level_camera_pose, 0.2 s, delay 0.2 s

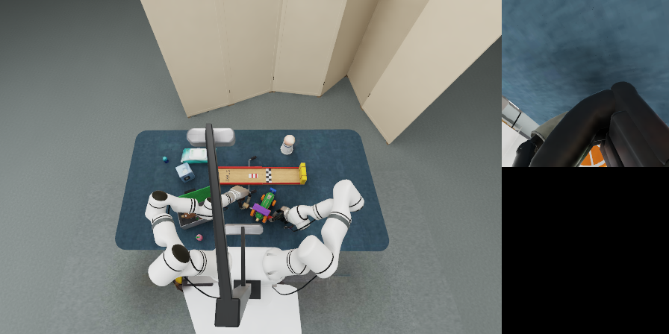R 82 1216 270, -91 42 -2, 34 76 56, 22, tips -17 97 116, -34 122 143, -32 80 87, -42 81 67, -56 83 55. L -52 1219 345, 30 80 -52, 48 34 81, 21, tips -4 96 116, 13 121 144, 18 80 84, 35 78 77, 50 82 63. Camera 1260, -2 90 43, 100 2 0
R520804317409542498534576556022t500500500i500500500m500500500r500500500l500500500 L487805336530580448548534581021t500500500i500500500m500500500r500500500l500500500

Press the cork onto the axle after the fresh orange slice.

R520804317409542498534576556004t500500501i500499500 L488805336531580449548534581003
